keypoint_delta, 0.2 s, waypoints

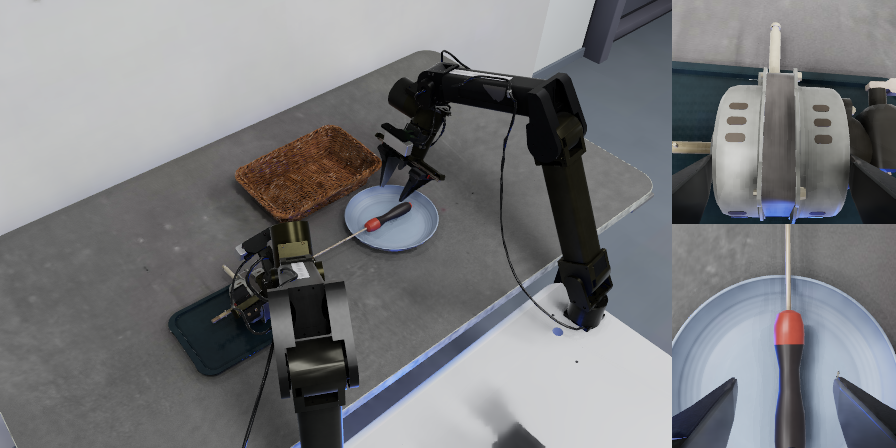R 113 892 1006, -39 87 -30, -65 -3 76, 51. L -135 918 764, -42 76 49, 75 -1 66, 71. Camera 996, 0 70 71, 100 0 0

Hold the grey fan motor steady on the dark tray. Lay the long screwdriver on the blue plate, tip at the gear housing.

R500505498505496491499500498 L500500500488500490512500510
